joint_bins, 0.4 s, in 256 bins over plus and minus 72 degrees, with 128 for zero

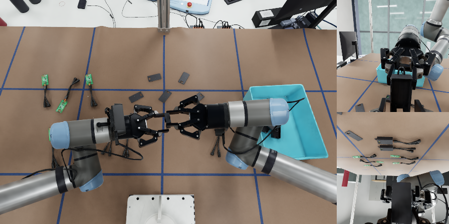R joints 31 -64 87 10 114 193, 365 -34 262, 3 97 -25, -100 2 -3, 37. L joints -22 -119 -84 -188 -97 -15, 363 -15 222, 18 -95 -26, -98 -19 0, 53. Camera 193 -21 796, 34 -1 -94, -1 -100 1

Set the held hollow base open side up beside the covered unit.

128 128 128 128 128 128 0 128 128 128 128 128 128 41
